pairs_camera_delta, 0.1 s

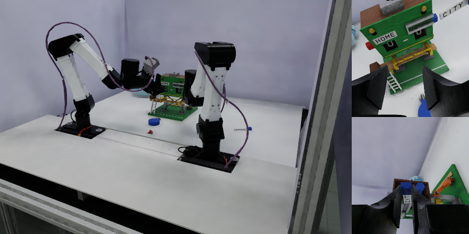R 110 -147 1322, 46 -32 83, 18 95 26, 16. L -82 -146 1340, 69 -18 70, 69 46 -56, 55. Camera 513, 0 -93 -36

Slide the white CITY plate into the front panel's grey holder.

R: position x=-1 y=+1 z=+1 rotation rx=-0.5 ry=-0.1 rz=-0.2 grip=-16 | L: rotation rx=+0.0 ry=-0.1 rz=+0.1 grip=+1
